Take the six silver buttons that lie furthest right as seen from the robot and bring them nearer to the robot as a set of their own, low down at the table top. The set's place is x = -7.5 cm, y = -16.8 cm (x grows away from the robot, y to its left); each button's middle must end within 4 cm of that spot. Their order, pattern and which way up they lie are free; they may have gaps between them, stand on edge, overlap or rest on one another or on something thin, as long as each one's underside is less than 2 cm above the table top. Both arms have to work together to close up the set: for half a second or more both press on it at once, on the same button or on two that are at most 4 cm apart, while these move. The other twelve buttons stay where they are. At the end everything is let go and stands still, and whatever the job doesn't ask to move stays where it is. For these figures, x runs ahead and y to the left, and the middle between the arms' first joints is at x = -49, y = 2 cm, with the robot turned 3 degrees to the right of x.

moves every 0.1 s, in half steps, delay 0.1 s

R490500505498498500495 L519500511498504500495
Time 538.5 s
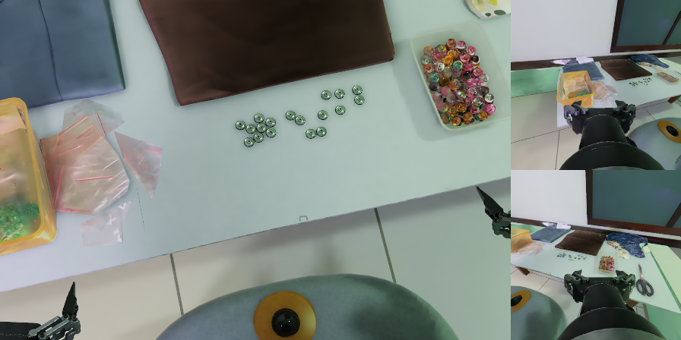C574 R579767329463557574588496547102e605730182 L422771290505556582600497496102e469738152

R479502513496496498495 L539498520496510502495
R471500520494492496487e556500539 L558494533494516502487e432486490
R467500522494490498489e566496548 L566496538494516502489e416486493
R465502522494490496492 L574502536492518502492
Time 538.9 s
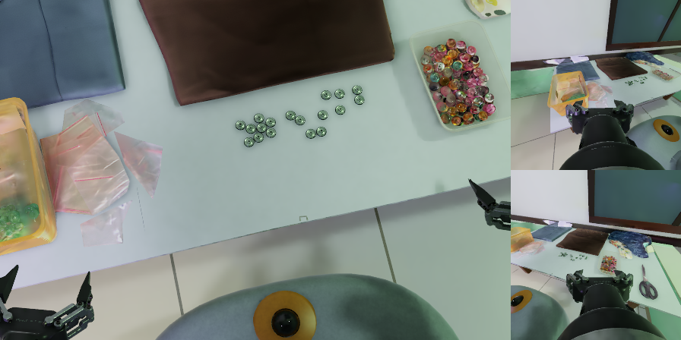C574 R574767332461560570586496551090e612731188 L431771295510560579599498489090e458736152

R467506522494492496488 L574502536494518502488
R465506524494492496490 L570498540496520502490
R467506524494492498493e604448574 L572506534492520502492e300420533
R469516518492490496488 L570512532490518503488e310426562
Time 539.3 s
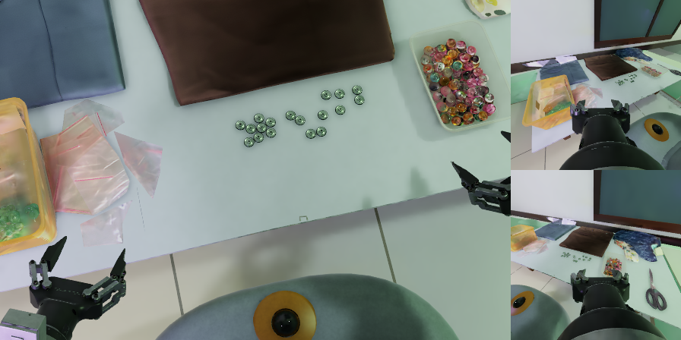C574 R567767337459564565584497555079e625728200 L444771303518563575598498478079e432729157

R471520516492490494490 L572514532490520503490
R471516520492490494493e577446592 L570510536492520504493
R471516520492490494488e569446596 L564510540494518504488e385470618
R473518521494490494489 L562514539494518506489
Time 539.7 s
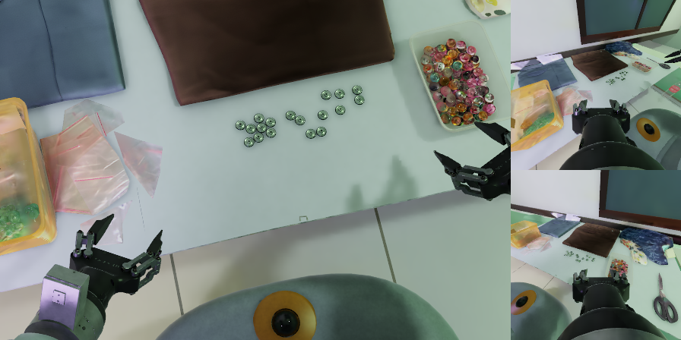C574 R561771340457569559580498560067e641718217 L459773310526568568594498466067e404721175

R473516523494490494492 L560514539494518506492
R473516525494492494488e537462594 L560514541494518504488e437484633
R475518525494492494490e533456596 L558514543494518506490e449480635
R475520523494492494493 L556516543494518508492
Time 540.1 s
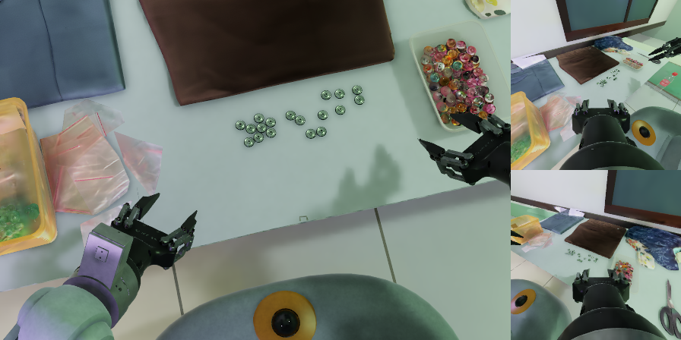C574 R555774344456572553576498565051e648712234 L471776318532572561590498455052e390718200

R477520525494492494489 L556516543496518506488
R475518525494492496490e511460591 L556518545496516506489
R477518527494492496493e507462587 L554520545494516506493e493478628
R483522527496490492481 L554518547496518508481e501472626
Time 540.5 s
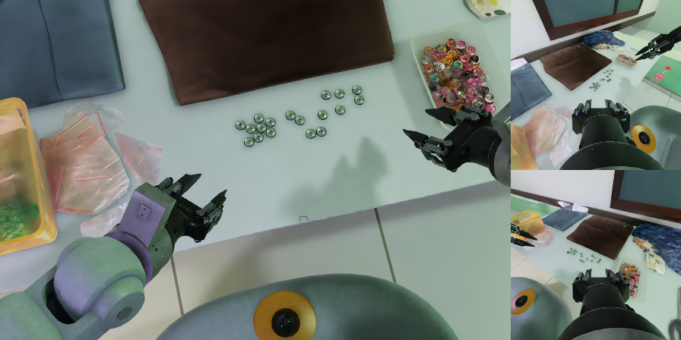C574 R550778348456576547572499569041e650707250 L484780326538575554583498445041e387716224

R481522527496492494482 L547520549496516508483
R474518529494492496488e490494568 L552522547496516506487
R477520527494492494500e490480574 L550524547494516508500e524472609
R482520531498492492500 L550524547494516508500e530466610
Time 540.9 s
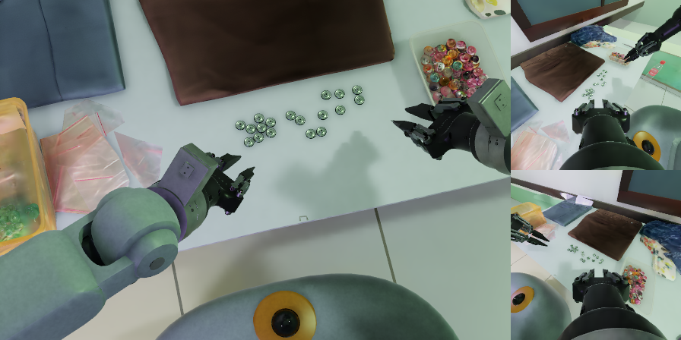C574 R545783352456580541568499574024e648706263 L495784334540579546576499435024e391712247

R480520529496492494500 L547522551496516508500
R481522527496492496500 L547526549498516506500
R482522529498492498500 L548528547498514504500
R481526525498494498500 L546528547498514504500e544478574
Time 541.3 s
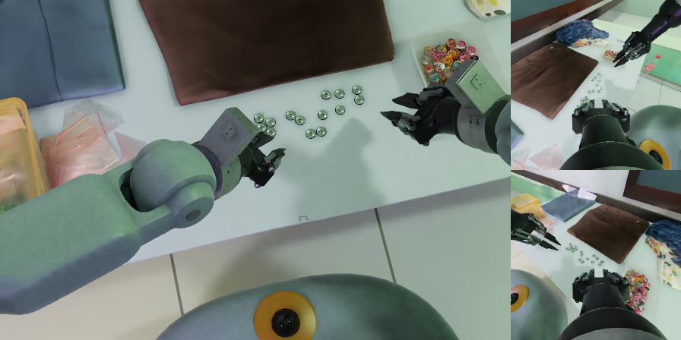C574 R542787356457582537564499577024e645705272 L505788342543581540569499428024e397709263

R483528525500496498500 L545528549500512504500e546474575
R481528523500496500500 L543528552502508502500
R483528519500496500500 L540528544500506502500
R489518513e491496524 L524520531e532478542
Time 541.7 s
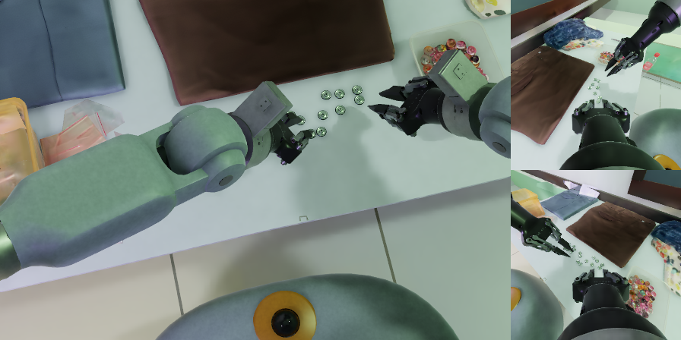C574 R538793361456582535561498579024e642708278 L517794351545582536563500422024e407706277

R491514512e493488524 L519514527e528470540
R497514514 L515514527
R495514514 L519516523502502502500
R493512510 L517512519e527478527
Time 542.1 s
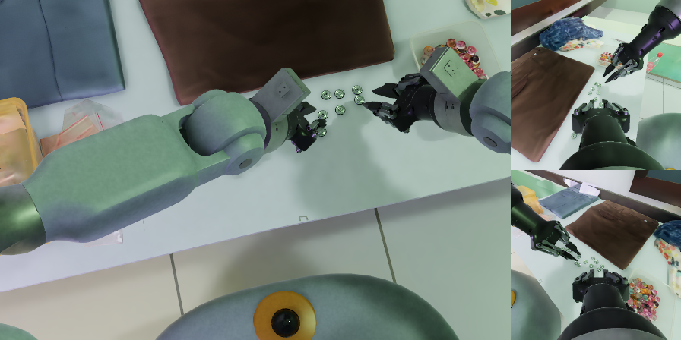C574 R536796363456583535560498580024e640708282 L521796356545582536562501421024e413703284

R496510508e495490516 L513512515e524468529
R496508506e497484518 L505508516
R500506506 L503508512
R500504508 L505506510e517476519
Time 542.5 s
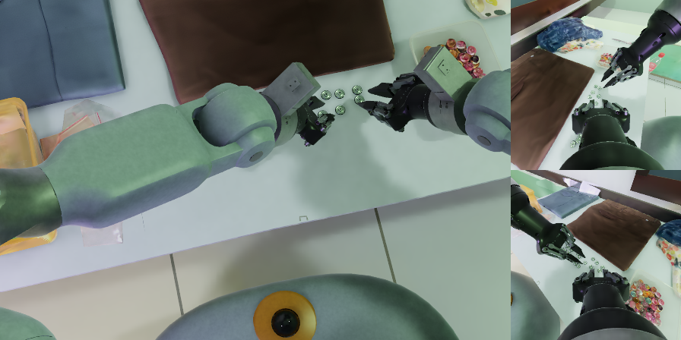C574 R535798364456583535560499580024e639708284 L523798358545582536561501421024e417699289

R498506506 L508506508e519468521
R498506506 L503506512
R498506504e497484516 L501506510
R500504502e499482514 L502502504
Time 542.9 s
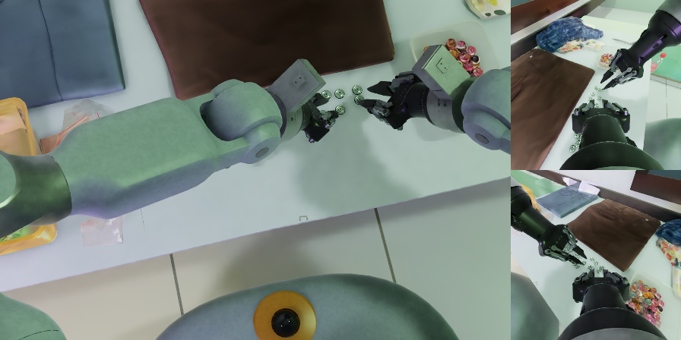C574 R534799364455582535561499580024e638707285 L525799360545582536561501421024e420696291

R504500504 Le506488506
R504498504 Le504488504
hold
hold
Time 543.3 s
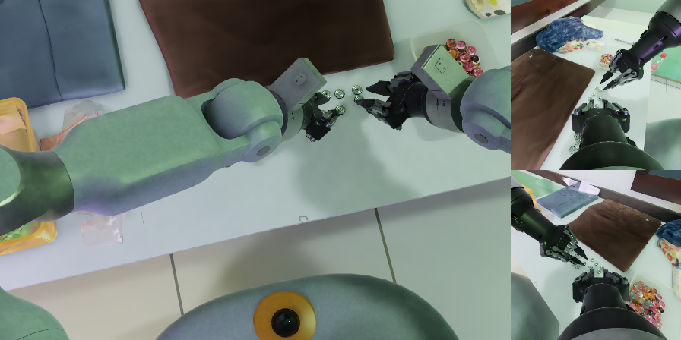C574 R535799365456582535560498580024e638706287 L525799360545582536562501421024e421695292

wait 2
R500512504 L508510504
R498520506 L516518507
R496522504 L518520507
R496520502 L512516507
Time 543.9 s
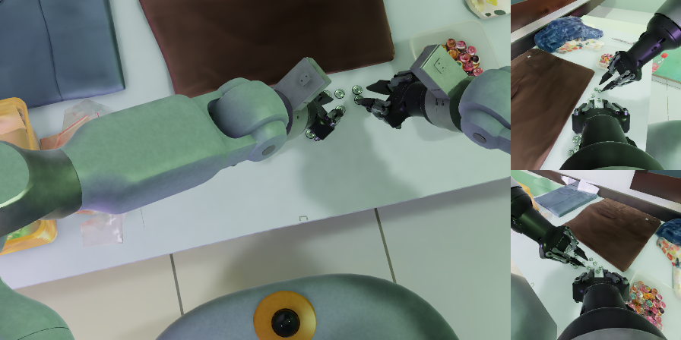C574 R535801366456582536561498579024e637706288 L528801361545582536561501421024e423696293

R496512500e495490514 L506510506e515490511
R496512500e495486514 L504510502e514488509
R500510502 L502510502
R500512504 L502512502
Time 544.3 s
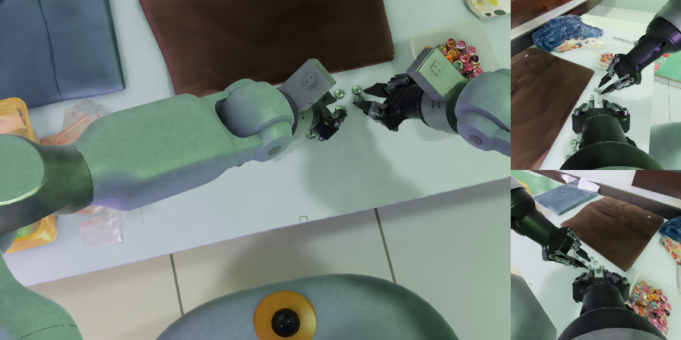C574 R534804366456583535561498580024e636706289 L529803362545582536562501421024e426696294

R498510502 L504510500
R498510500 L502512498
R498510498e495490510 L502510498
R498508498e497490510 L500508498
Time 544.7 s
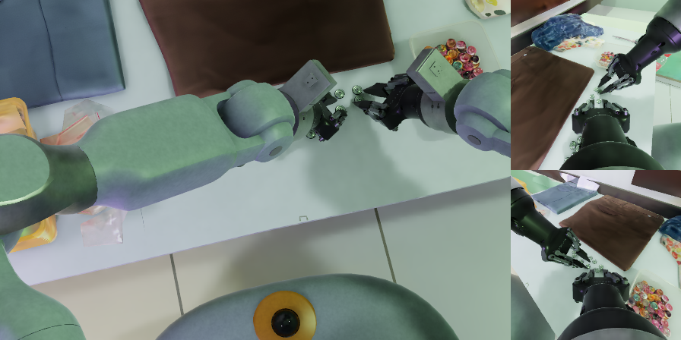C574 R534805366456582535561498579024e636706290 L529805362545582536562501421024e426697295

hold
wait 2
R500506498 L502504498
R502510496 L500508498
R502510496498500500484 L498506498500500500485
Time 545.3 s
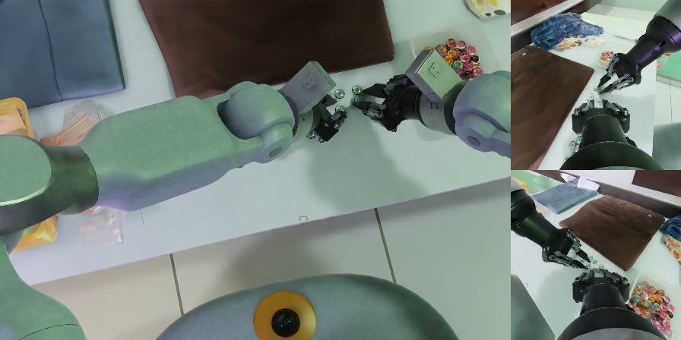C574 R534805366455582536561498580024e636705291 L529806362545582536562501421024e426697295

R502510496498500500484 L498504498500500500485
R504494496498500500489 L498490498500500500489
R506478496498502498495e506476502 L498478498500500500494
R505478480500486498495e510468501 L503476486500502500494
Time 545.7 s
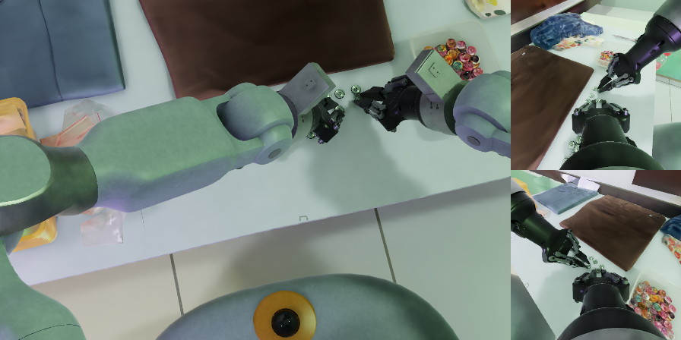C574 R535805366456583535561500579014e636703291 L529805361545582536562501421015e426697294

R498482470502468500495 L507482474500506500494
R504494458500464500504 L510492458498508500490
R508496456500466500500 L508496454500508500490
R507498452500466500500 L511498451500508500490
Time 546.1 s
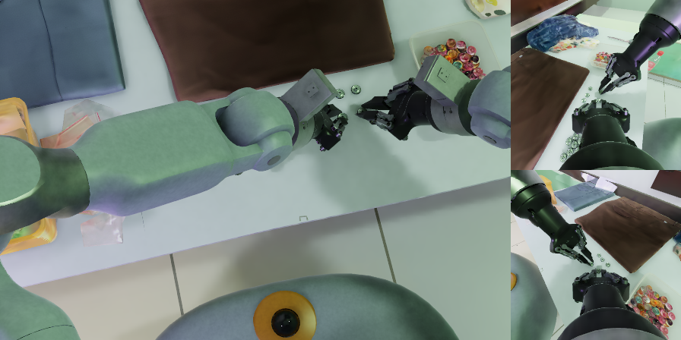C574 R534803357449583523540499592014e638699290 L530803355546582534558501419014e424695294

R507498452500466500500 L511498451500510500490
R505498452500466500500 L511498453500510500490
R507498452500466500500 L508498454500508500490
R506506456500466500500 L510504456500508500490
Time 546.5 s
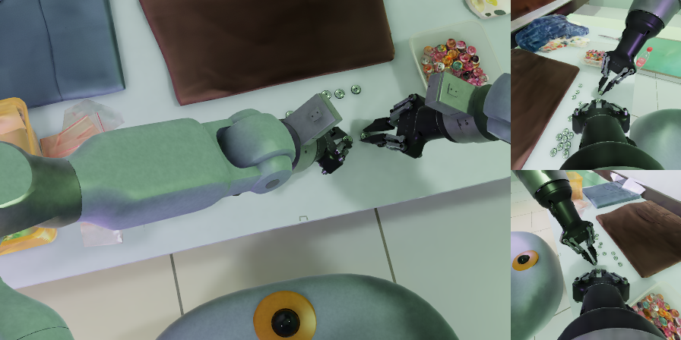C574 R535803348445583512519499598014e639696289 L532803347548582531554501416014e422695293

R506512466500468500490 L510510464500508500490
R503510480500480500504 L505510476
R501508490500494500500 L503512484
R499510490 L503512488
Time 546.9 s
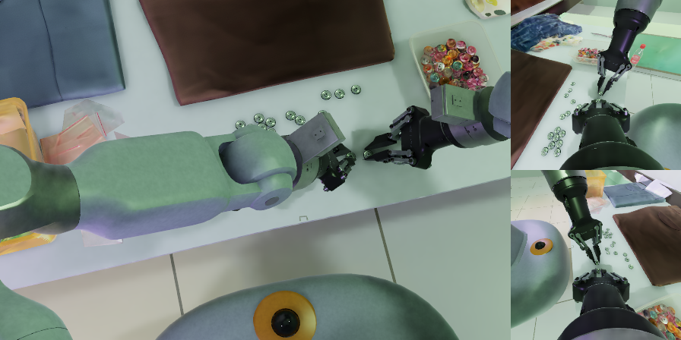C574 R536805342444583502501499600014e639696290 L533804341549582529550501414014e422695292

R498508492500498500514 L500508492500500500514
R496502494500498502510 L502500494500500500510
R500482496498500500507 L500480496500500500507
R504466496 L496464496
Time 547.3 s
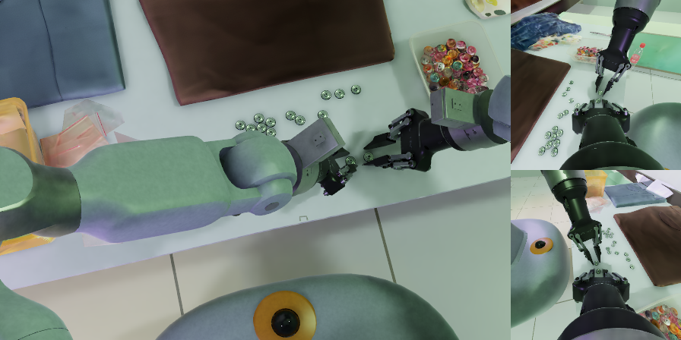C574 R536805341444583502501499600023e639696290 L533805340549582529550501414023e422696292

R500470502 L498470502
R496486502e505504490 L500486502
R498496498e502508494
R498498496
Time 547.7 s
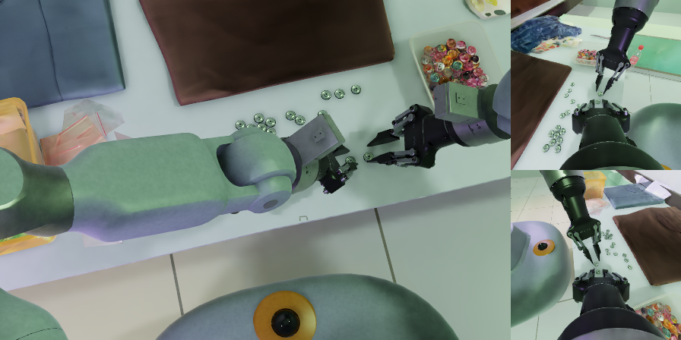C574 R536802341444583501501499600023e640695288 L533802340549582529550501414023e420694292

R498498496
R498498498
hold
hold
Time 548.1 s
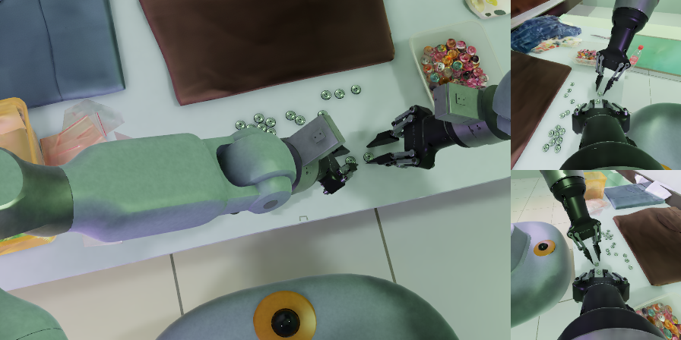C574 R536801341444583501501499600023e640696289 L533801340549582529550501414023e420694292

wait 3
R491498520500506500500 L493498516500496500500
R484494543500514500500 L484494531500490500500
R472494565502518502500 L473494551502484500500
R472496573502520502500 L471496557502482500500
R479498553502514500500 L480500539500488500500
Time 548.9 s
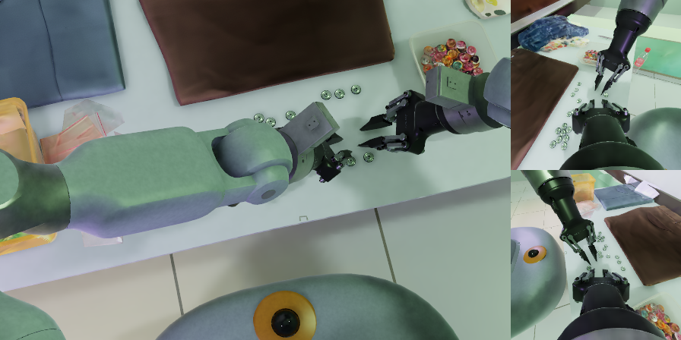C574 R533801349444582506511500599023e638697291 L530800346547582533557501418023e420694291

R481502551502514500500 L480506535500488500500
R479504553500518500500 L478510537500488500500
R479506551500516500500 L478510537500488500500e506498504
R482506541502512500500 L482508531500490500500e508496504
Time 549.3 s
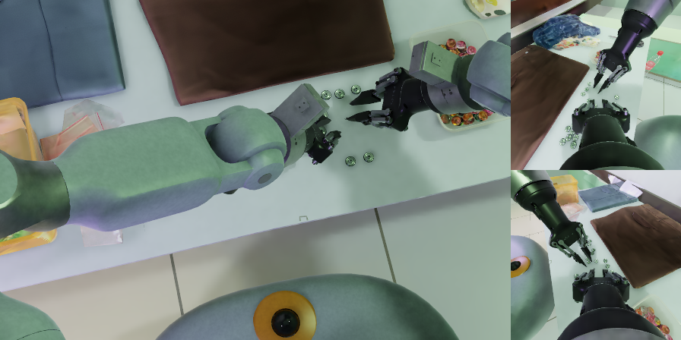C574 R528801361445582513523499597023e633701296 L525801354544582537564500423023e420694291

R488506535502510500500 L487508527500492500500
R490506528500508500500 L489506523500492500500
R493506524500508500500 L491506518
R493504520 L495506512
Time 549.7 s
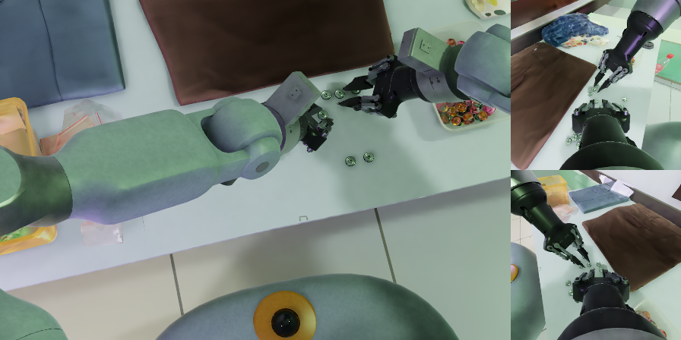C574 R526802366446582517528499596023e631702298 L523802358542582539567501426023e420694292

R495508512 L498510508
R498510508 L500514504
R498512504 L500516502
R498512502 L498514502
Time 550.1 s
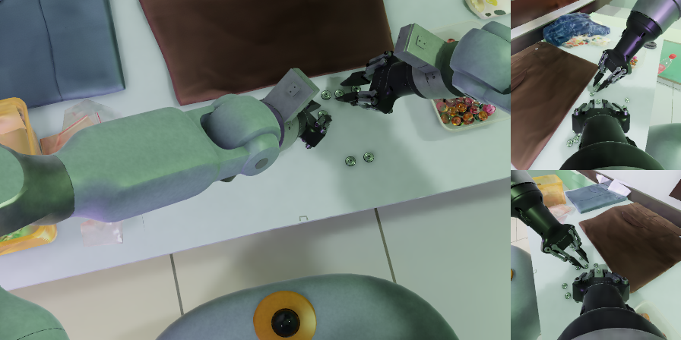C574 R526804368446582518530499595023e630704299 L522803359542582539568501427023e421695292

R500512502 L498512502
R500512502 L500514500
R500508502 L500510498
R500504502 L500506498
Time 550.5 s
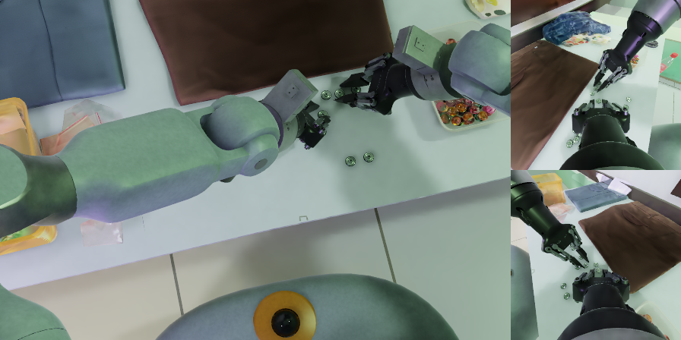C574 R526805368446582518530499596023e629704299 L522805360542582539568501427023e421696292

hold
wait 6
R502506500 L500504500
R502508498 L498508498
R502508498500500500485 L498506498500498500485
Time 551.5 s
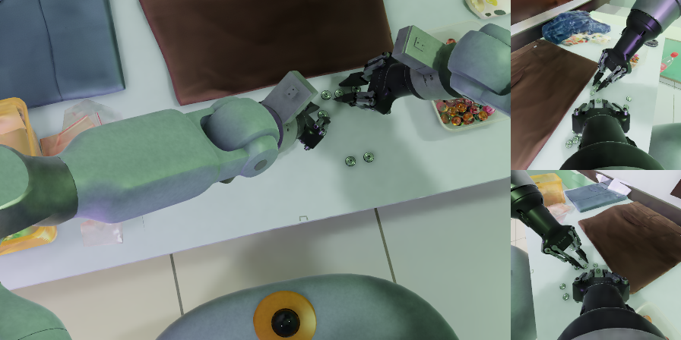C574 R525805368446582518530499595023e629704300 L522806360542582539568501426023e421696292

R504508496498500498485 L498506498500498500485
R504494496498500498489 L498492496500498500489
R506478496498502498495 L498476496500500502495
R513478473500490500495 L511476483500508500495
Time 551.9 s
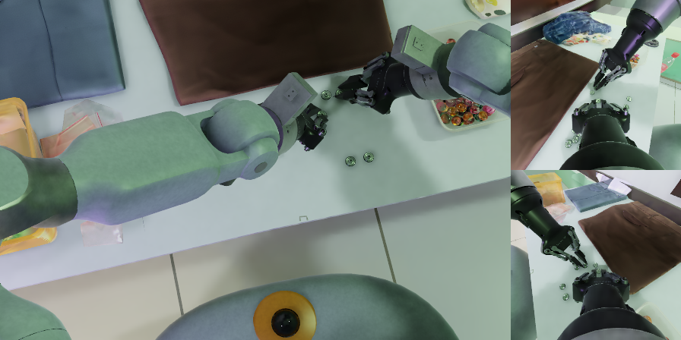C574 R526805368447583518530499595014e630704299 L522805359541582539568501427014e421696292

R513480453500476502495 L523480475500518500494
R523492437500474500490 L530494460500520500490
R524494435500476500490 L530494460500520500490
R517496451498482502504 L524498467498514500490
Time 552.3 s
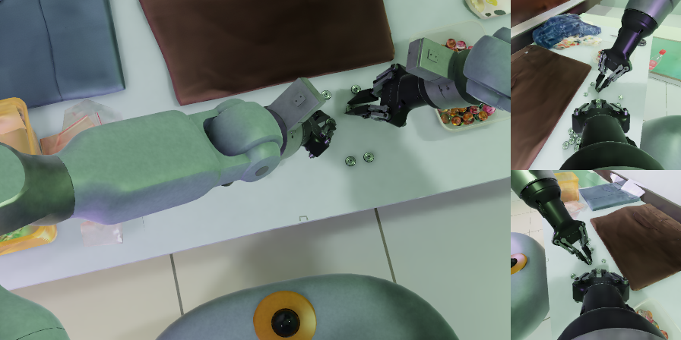C574 R530803357445583509514499599014e633700296 L527803352546582534558500419014e421694292

R512502459500484502500 L517500477500512500490
R512506463500482500500 L519504477502514500490
R512508459498482500490 L519506475500514500490
R507508476500490502490 L511510485500508500490
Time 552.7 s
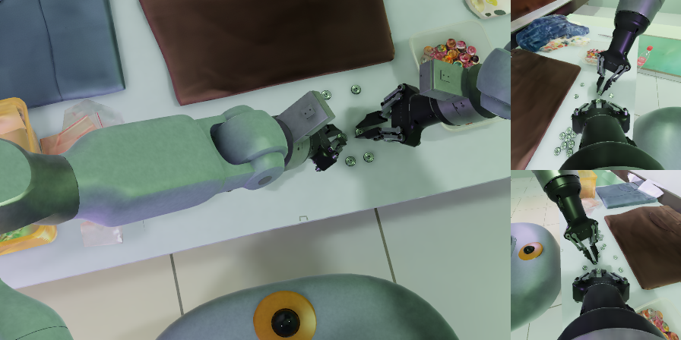C574 R533805349444583502501499600014e635699294 L531804347549582530551500414014e422693293

R507510488500498500504 L504516494
R502508492 L500514498
R500500496500500500514 L500504498500500500514
R500498496500500500510 L498496504500498500510
